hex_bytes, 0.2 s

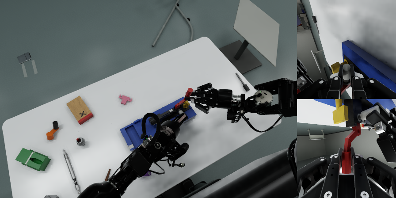R 163 716 369, -94 27 22, -25 -8 -96, 19. L 144 787 312, 50 55 67, -52 81 -27, 16. Camera 847, 0 89 45, 100 0 0

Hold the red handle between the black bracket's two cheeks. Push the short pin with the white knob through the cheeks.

800800800800800800FFF7D07FE813800800800FFF
